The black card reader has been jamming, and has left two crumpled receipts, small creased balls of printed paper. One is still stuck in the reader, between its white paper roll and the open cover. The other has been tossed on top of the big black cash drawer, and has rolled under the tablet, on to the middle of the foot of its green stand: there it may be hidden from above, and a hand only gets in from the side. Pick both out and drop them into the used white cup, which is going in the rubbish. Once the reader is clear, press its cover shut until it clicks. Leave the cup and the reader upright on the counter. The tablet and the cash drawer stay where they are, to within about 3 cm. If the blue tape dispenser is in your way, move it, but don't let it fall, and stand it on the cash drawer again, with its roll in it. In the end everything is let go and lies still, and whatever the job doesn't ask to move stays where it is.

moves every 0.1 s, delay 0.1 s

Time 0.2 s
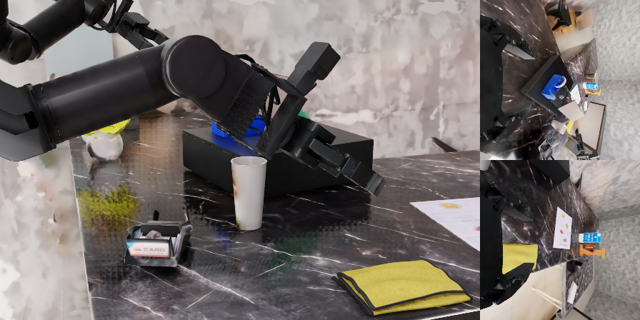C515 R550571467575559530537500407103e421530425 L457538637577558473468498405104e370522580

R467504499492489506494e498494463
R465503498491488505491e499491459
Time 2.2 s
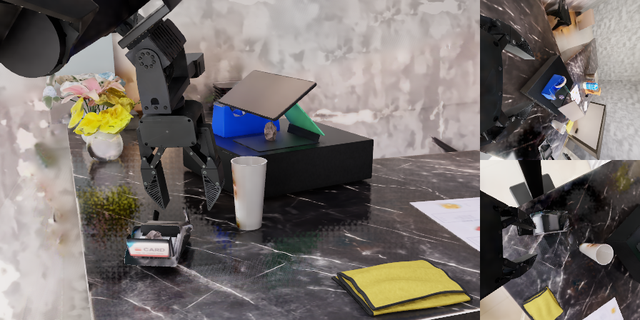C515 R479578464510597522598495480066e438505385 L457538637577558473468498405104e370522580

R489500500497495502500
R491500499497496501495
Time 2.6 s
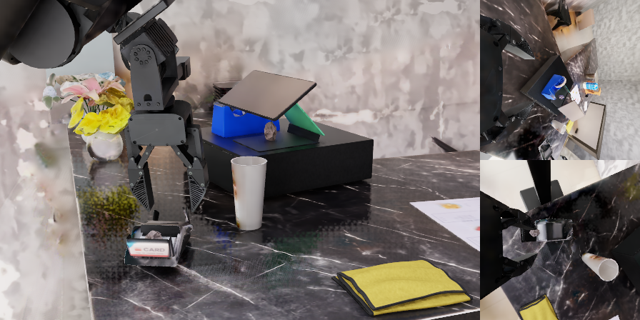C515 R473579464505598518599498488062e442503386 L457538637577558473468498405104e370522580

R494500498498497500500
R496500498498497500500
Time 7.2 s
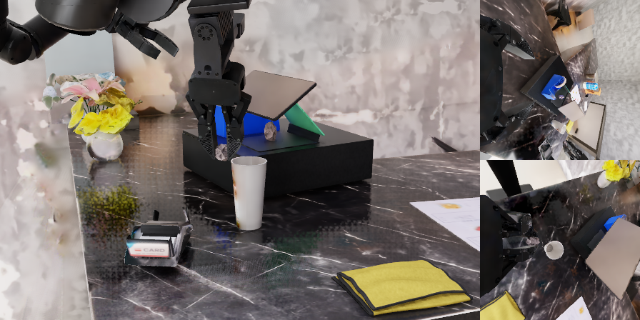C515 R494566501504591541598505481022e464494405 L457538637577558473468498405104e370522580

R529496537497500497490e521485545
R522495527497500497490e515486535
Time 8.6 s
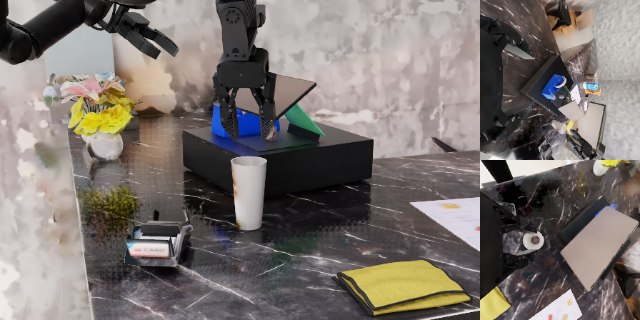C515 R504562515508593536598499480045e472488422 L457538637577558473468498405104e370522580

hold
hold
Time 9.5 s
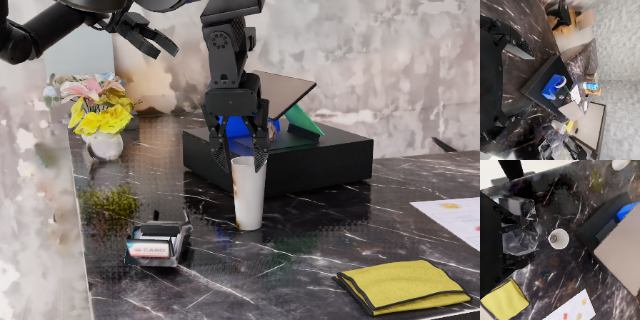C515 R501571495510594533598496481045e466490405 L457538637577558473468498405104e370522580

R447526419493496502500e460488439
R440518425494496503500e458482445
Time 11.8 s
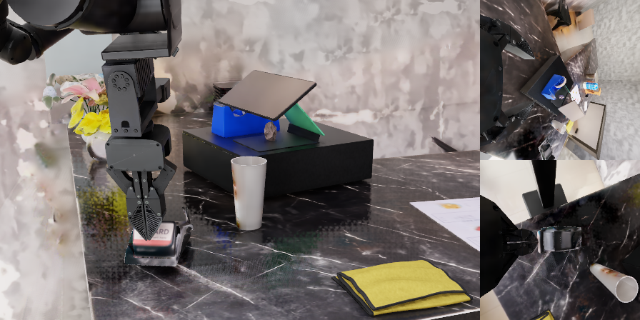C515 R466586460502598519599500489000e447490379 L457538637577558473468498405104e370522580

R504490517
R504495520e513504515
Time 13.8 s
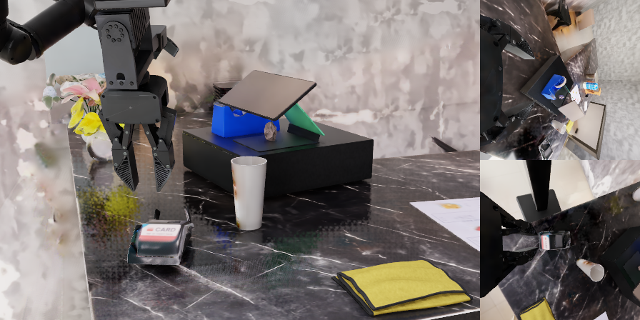C515 R466567461503595530599500489035e446476372 L457538637577558473468498405104e370522580

hold
hold
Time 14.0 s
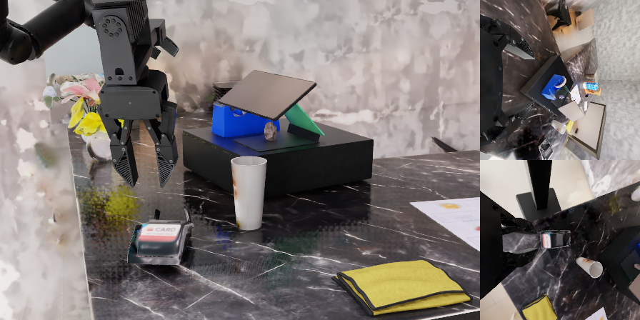C515 R466566460504595531599499489039e444474370 L457538637577558473468498405104e370522580

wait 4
L506501497500497501500
L512503493500494501500
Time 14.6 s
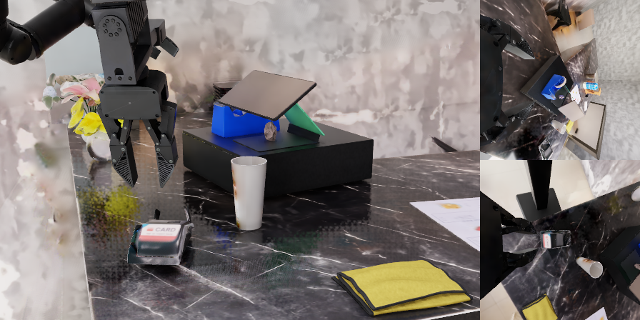C515 R466566460504595530599499489039e444474370 L457538637577558474469497405104e370522580

L522505486500490501495
L527506483500486502495e500509482
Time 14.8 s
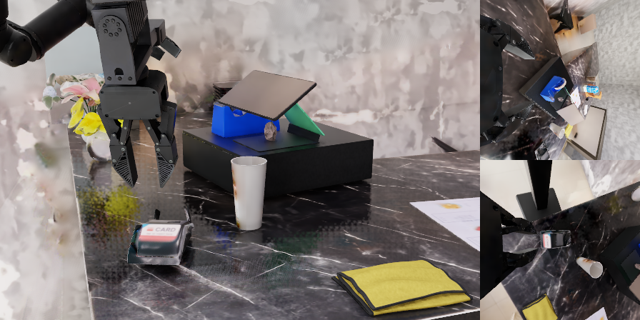C515 R466566460504595530599499489039e444474370 L459539636577559477473497404104e371523579

L531505479500486501493e503509482
L528508478501487502495
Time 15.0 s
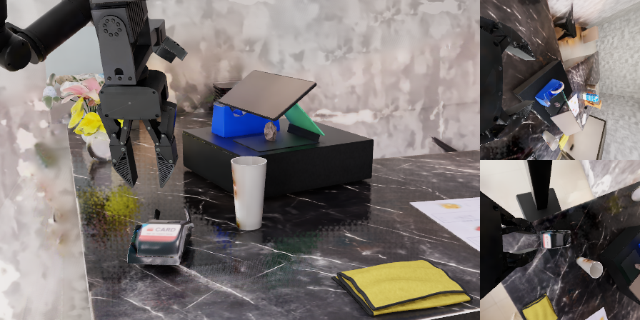C515 R466566460504595530599499489039e444474370 L466540633579560488487497401100e372526574

L530508478500486502494
L532505478500486502495
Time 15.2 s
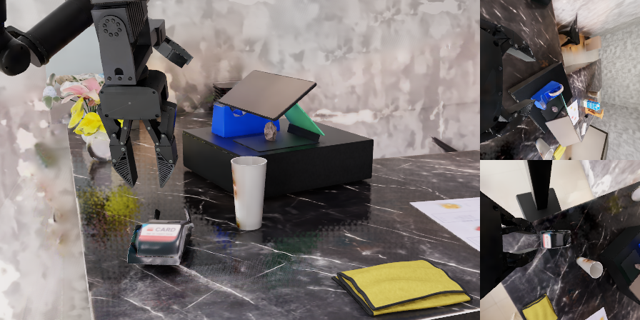C515 R466566460504595530599499489039e444474370 L471543630578562497498498400097e374528570

L533503478500486501493
L533503477500486501495
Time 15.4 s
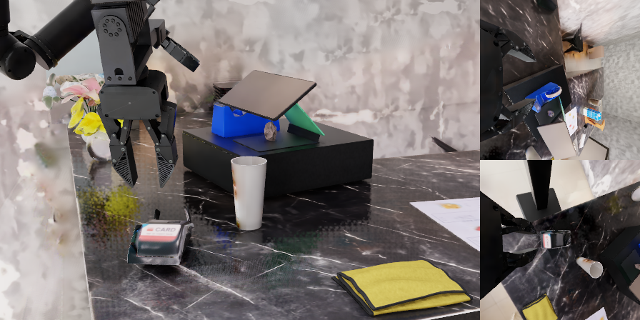C515 R466566460504595530599499489039e444474370 L475544628577564504507498400094e378529567

L533503477499486501494e530504479
L534503477499486501500e533502477
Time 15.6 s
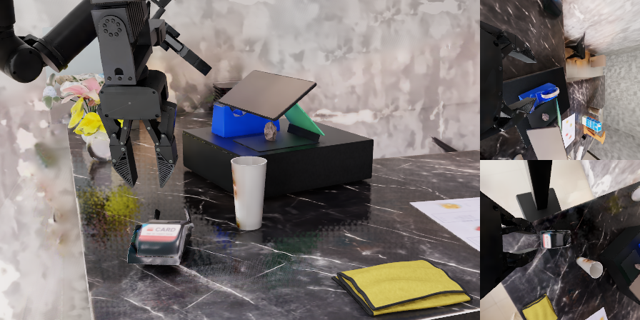C515 R466566460504595530599499489039e444474370 L482546624574566516522499402090e385531561

L522500485500493500500
L521499485500494499495
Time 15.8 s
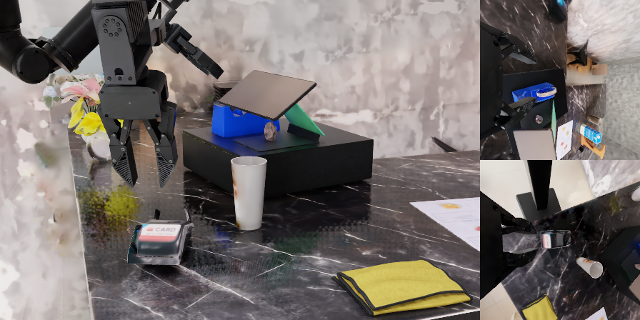C515 R466566460504595530599499489039e444474370 L486547621571567522530499405088e390531558

L518503491500490501500
L523504482498492501500
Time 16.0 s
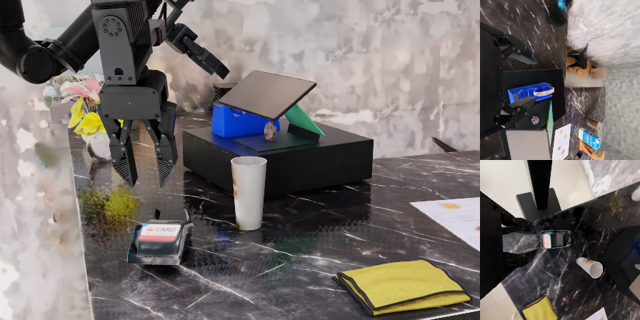C515 R466566460504595530599499489039e444474370 L491547619569567527537500407085e395531553

L514501490499496500500
L511501492499497500500e507499495
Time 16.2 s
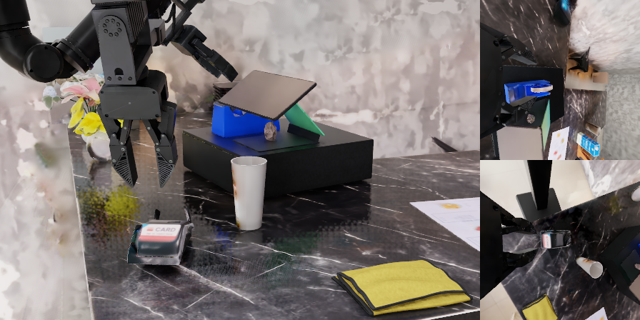C515 R466566460504595530599499489039e444474370 L494548616568567530541499409083e400530549

L509502495500495501500e504499500
L510500493500496500500
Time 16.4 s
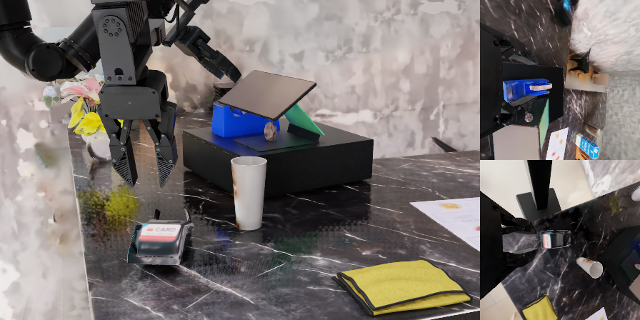C515 R466566460504595530599499489039e444474370 L496549615566568532544499410083e401530549

L508499496501497500500
L506500496500497500500
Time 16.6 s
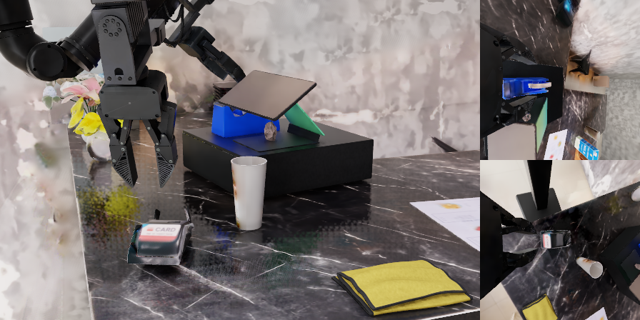C515 R466566460504595530599499489039e444474370 L498549614565568534547500412083e402530549

L506500496
L505500497500498500500
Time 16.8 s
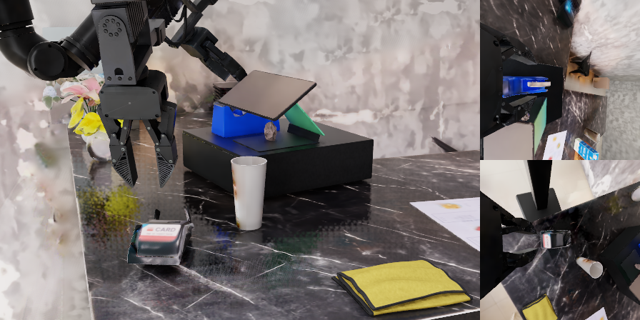C515 R466566460504595530599499489039e444474370 L499549613564568535548500412083e402529548

L505501497
L505501497500498500500
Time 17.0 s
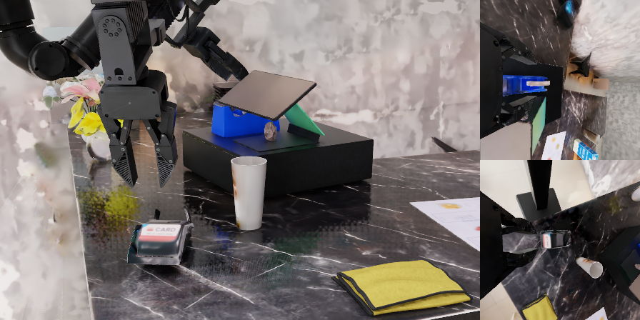C515 R466566460504595530599499489039e444474370 L500549613564568536550500413083e403529548

L503501498
hold
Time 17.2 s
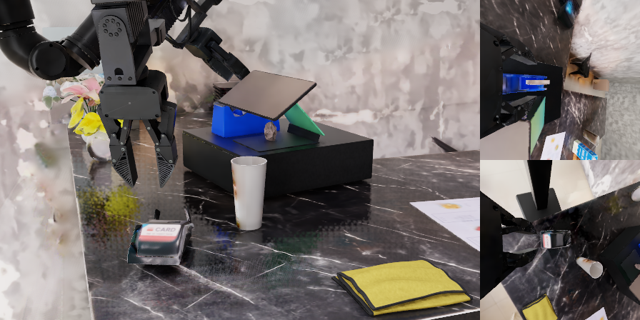C515 R466566460504595530599499489039e444474370 L501549612563568537551500414083e403529549

hold
hold
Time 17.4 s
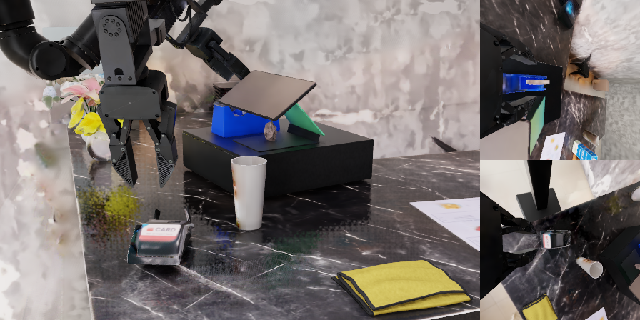C515 R466566460504595530599499489039e444474370 L501549612563568537551500414083e403529549

hold
L503506500499500502500
L505512500498500504500
L509519501497500505495
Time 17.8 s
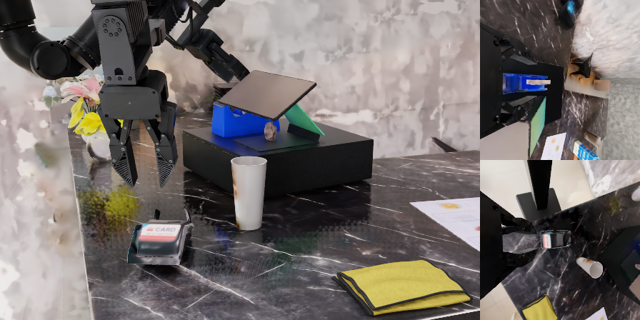C515 R466566460504595530599499489039e444474370 L501551612562570537551500414083e404529549

L511525501496501506495
L509528500496501506500
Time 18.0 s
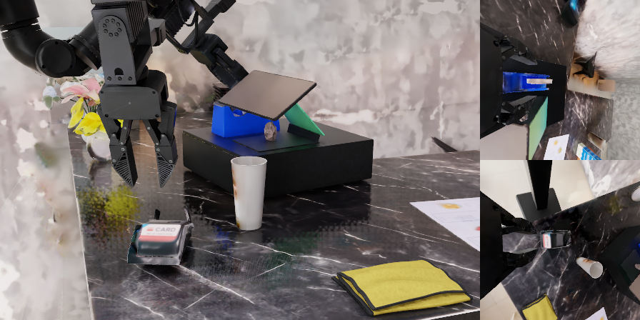C515 R466566460504595530599499489039e444474370 L503556612559573535551500414081e406528550

L506527500498501505500
L502526499499500503500e497501505
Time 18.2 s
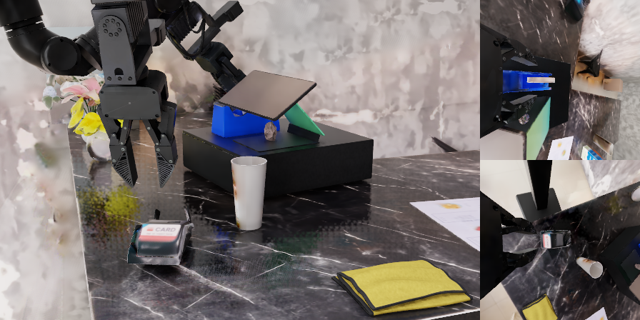C515 R466566460504595530599499489039e444474370 L505562612556576532550500413079e408527551

L500524498499500502500e493502505
L496516502
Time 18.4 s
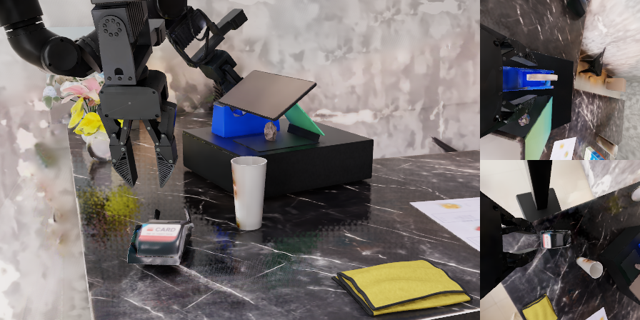C515 R466566460504595530599499489039e444474370 L506565611556577532550500413079e408527551

L498513501
L500513500
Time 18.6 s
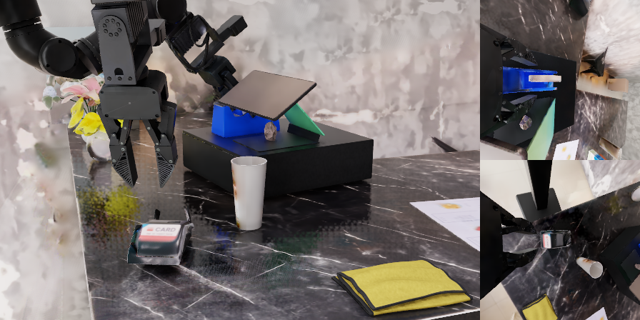C515 R466566460504595530599499489039e444474370 L505569611554578531550500413079e407528552

L499512499
L499506499499500501460e496501506
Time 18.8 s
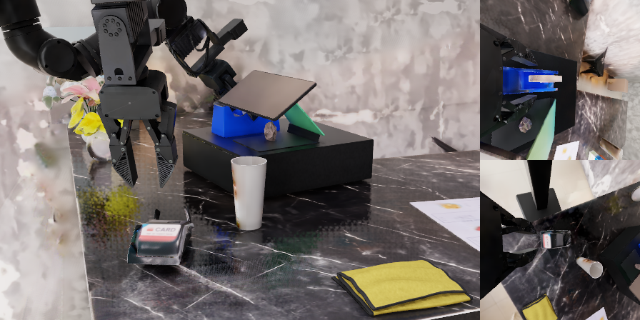C515 R466566460504595530599499489039e444474370 L505572612555578532550500413079e406528551

L500502500499500500460e497500506
L498501503501500500460
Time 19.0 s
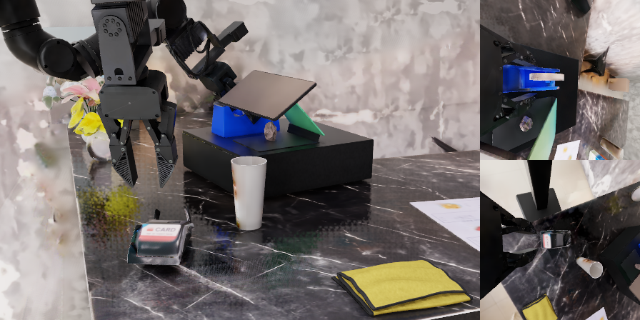C515 R466566460504595530599499489039e444474370 L505572611554578531550499413067e405528552

L500501500500500500460
L500501500500500500460
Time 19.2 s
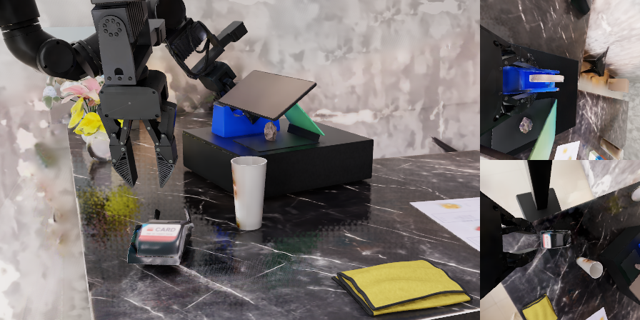C515 R466566460504595530599499489039e444474370 L505572611555578531550500413064e405528552

L500501500500500500460
L500491500
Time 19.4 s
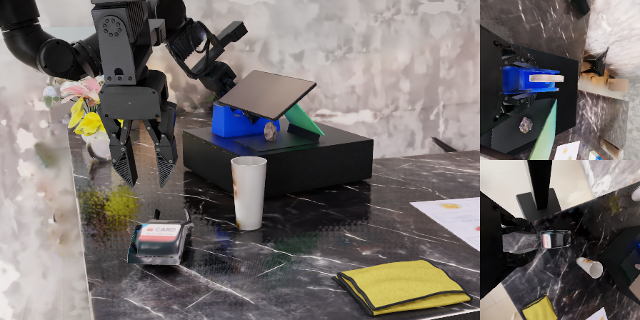C515 R466566460504595530599499489039e444474370 L505572611555578531550500413064e405528552

L500481500
L502482501
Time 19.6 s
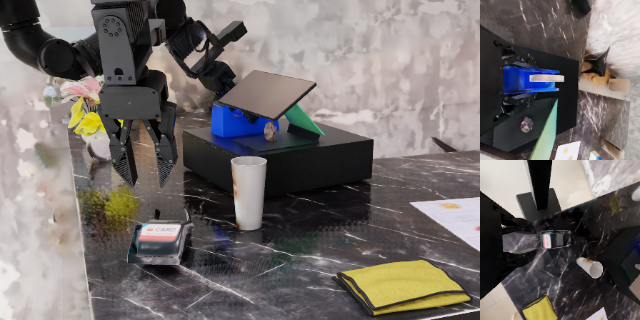C515 R466566460504595530599499489039e444474370 L504572611553579530550499413064e405528553

L507483505502500497490
L506488504
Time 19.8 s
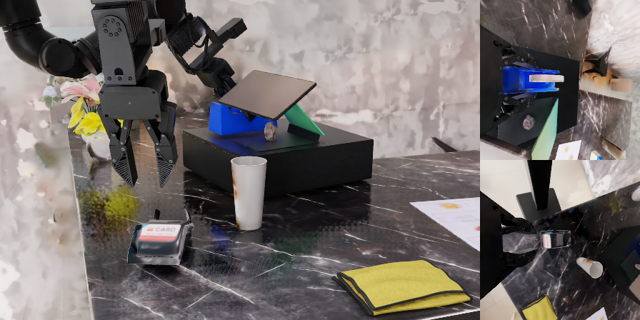C515 R466566460504595530599499489039e444474370 L504571610553580530550499413064e406528553

L505490504
L505490503
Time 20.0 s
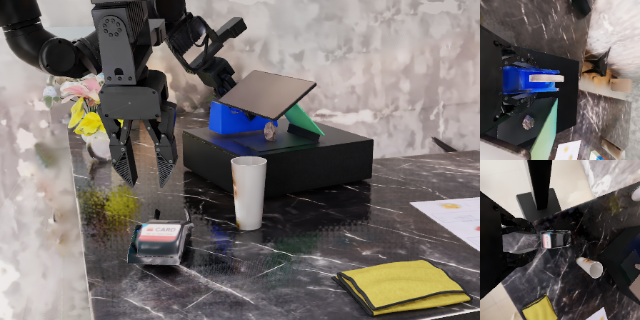C515 R466566460504595530599499489039e444474370 L504570610553579530550500413064e406528553

L505490503
L504493503
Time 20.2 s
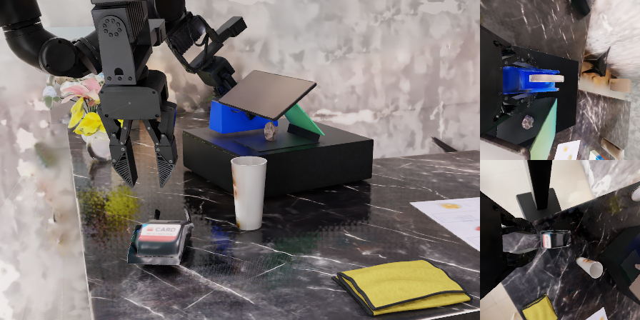C515 R466566460504595530599499489039e444474370 L504569611553579531550500413064e406528553

L503496502
L501498501
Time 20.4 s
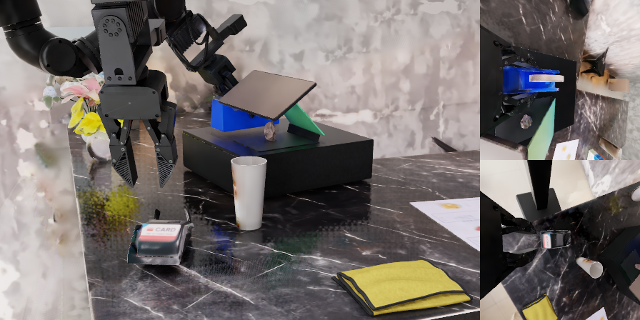C515 R466566460504595530599499489039e444474370 L505568611554578531550500413064e406528553

hold
hold
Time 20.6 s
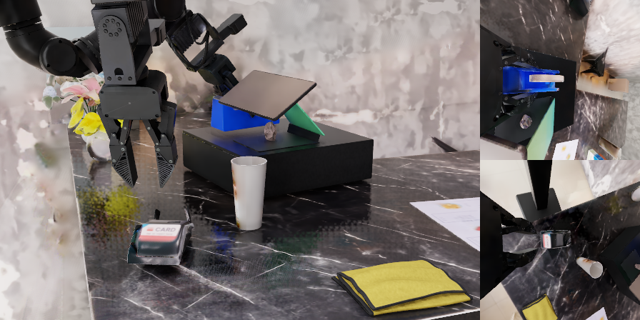C515 R466566460504595530599499489039e444474370 L505568611554578531550500413064e406528553

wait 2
L502500502
L504500503
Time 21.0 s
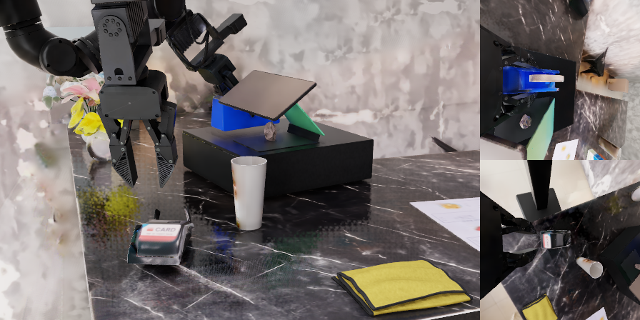C515 R466566460504595530599499489039e444474370 L505568611554578531550500413064e406527553

L508500506
L510501508
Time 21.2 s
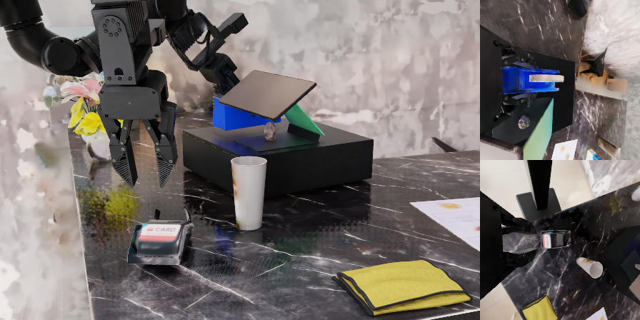C515 R466566460504595530599499489039e444474370 L506568612555578531550500413064e407527554

L514500512e509493517
L516500513e510491520
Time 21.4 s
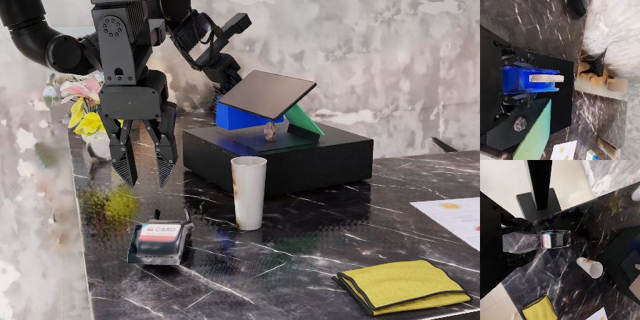C515 R466566460504595530599499489039e444474370 L509568614555578531550500413064e409526556

L517500518
L519500518
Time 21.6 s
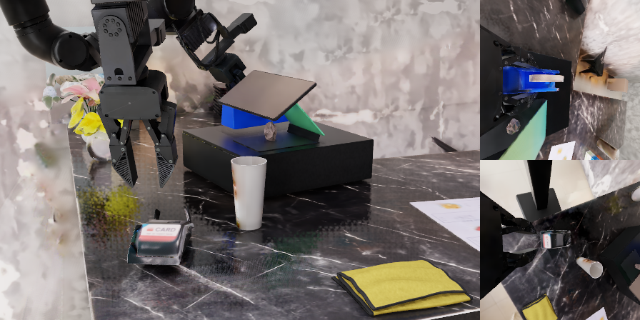C515 R466566460504595530599499489039e444474370 L512568617555578531550500413064e411524560

L521499516
L521499516500501500490
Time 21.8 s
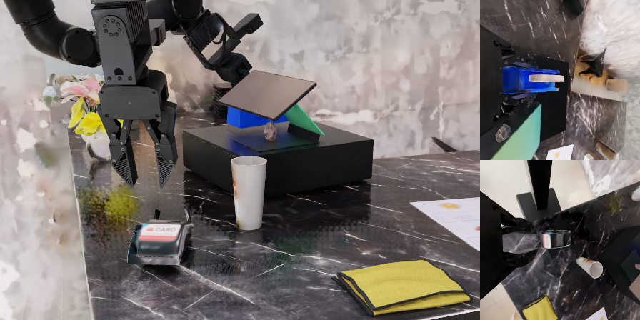C515 R466566460504595530599499489039e444474370 L516568621554578532550500414064e414522563

L521499517e514484521
L521499517e514482521
